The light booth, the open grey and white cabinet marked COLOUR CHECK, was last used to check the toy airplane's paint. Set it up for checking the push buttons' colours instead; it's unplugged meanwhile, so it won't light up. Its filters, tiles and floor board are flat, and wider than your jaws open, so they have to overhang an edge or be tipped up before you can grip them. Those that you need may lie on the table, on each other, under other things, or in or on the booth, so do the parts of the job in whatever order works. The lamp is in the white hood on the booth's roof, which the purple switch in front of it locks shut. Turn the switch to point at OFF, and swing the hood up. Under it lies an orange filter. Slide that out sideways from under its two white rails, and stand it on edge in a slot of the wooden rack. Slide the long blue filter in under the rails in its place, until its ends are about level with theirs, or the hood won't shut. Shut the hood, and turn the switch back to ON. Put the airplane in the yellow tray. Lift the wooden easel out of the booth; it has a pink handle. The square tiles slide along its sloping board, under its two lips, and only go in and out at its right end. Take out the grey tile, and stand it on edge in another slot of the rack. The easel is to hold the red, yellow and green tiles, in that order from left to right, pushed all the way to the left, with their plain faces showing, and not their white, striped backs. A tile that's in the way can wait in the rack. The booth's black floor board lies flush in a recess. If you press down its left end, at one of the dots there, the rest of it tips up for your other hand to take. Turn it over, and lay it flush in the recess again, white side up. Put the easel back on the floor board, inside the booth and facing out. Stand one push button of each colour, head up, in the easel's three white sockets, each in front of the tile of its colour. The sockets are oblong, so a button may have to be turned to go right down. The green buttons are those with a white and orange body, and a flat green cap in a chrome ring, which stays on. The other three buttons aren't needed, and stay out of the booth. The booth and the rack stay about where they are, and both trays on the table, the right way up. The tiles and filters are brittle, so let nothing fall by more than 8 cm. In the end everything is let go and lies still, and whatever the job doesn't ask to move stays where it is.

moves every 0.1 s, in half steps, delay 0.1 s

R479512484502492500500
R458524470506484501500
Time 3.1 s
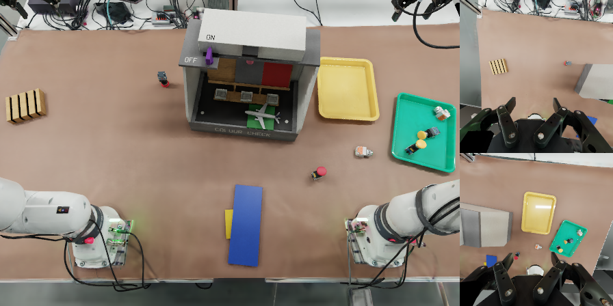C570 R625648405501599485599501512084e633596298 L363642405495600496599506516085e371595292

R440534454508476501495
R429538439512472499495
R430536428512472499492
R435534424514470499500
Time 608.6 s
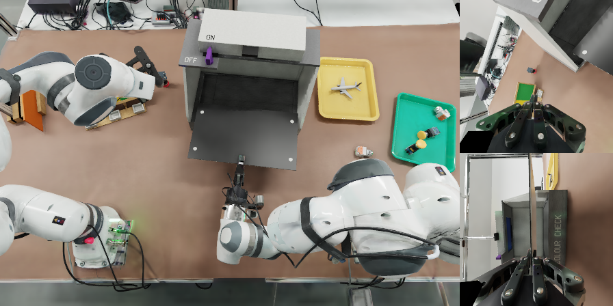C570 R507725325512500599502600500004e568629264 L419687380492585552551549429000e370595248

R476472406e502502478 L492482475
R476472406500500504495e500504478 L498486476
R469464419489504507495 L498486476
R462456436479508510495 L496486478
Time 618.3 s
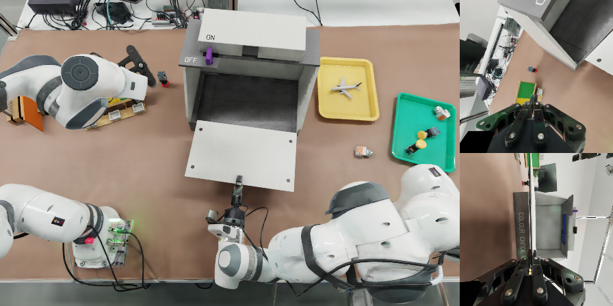C570 R506731312513505599500400505004e567633255 L418685377493585553550548428000e367597243

R484494519512496501495
R484492517512496501495
R483492515510496499495
R483490511510496499495
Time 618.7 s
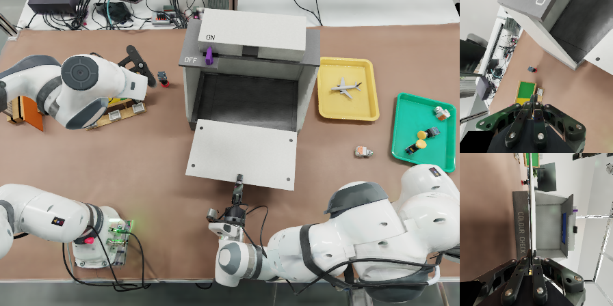C570 R506732313513504599500400504004e567633255 L418685377493585553550548428000e367597243

R483488511510496499495
R483488511510496499495
R483488511510496499495
R485490507510496499495
R492492503508498499495
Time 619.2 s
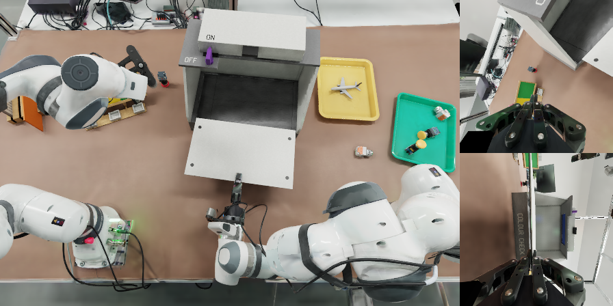C570 R504732314511502599500400502004e567634255 L418685377493585553550548428000e367597243

R496492498
R498492496
R501492494
R500494496
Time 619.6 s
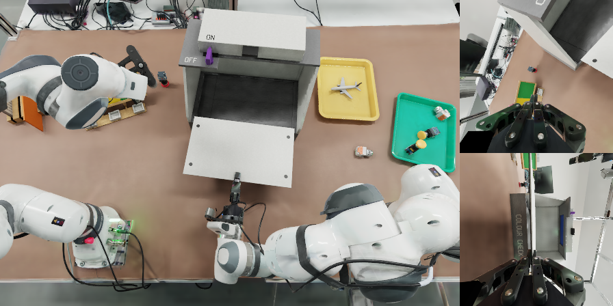C570 R504731314511499599500400499004e566635254 L418685377493585553550548428000e367597243

R502496498
hold
R502500502
R502500502
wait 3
R504508526 L490506503497506512514
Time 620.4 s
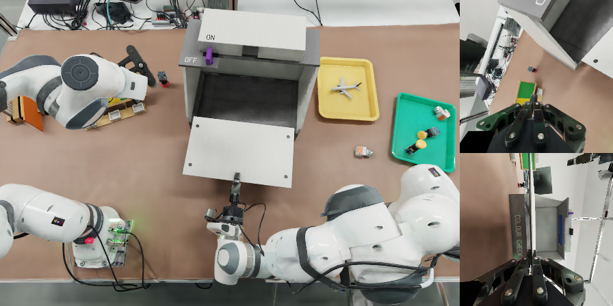C570 R504731314511499599500400499004e566635254 L417685377493585553550549428001e367597243

R506514551496500498495 L481510506496510524505
R509520575494498497495 L471516507491516535511
R510526593494498497495 L469518513488522543500
R515526600494498497495 L472520520486524549513
